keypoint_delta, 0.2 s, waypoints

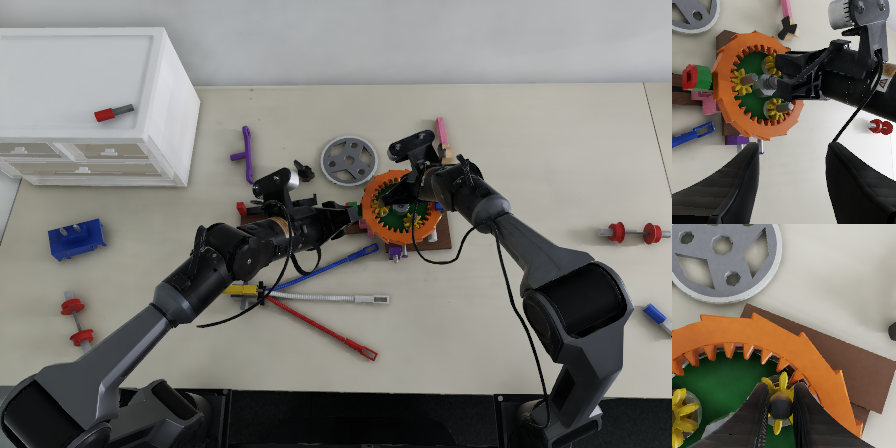R 108 879 433, -20 87 44, 92 1 40, 12. L -25 726 302, 58 66 48, 76 -65 -2, 34. Camera 989, -4 93 37, 100 4 0

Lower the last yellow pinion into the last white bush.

R500500499488499497512499507 L500499500503499500496504499
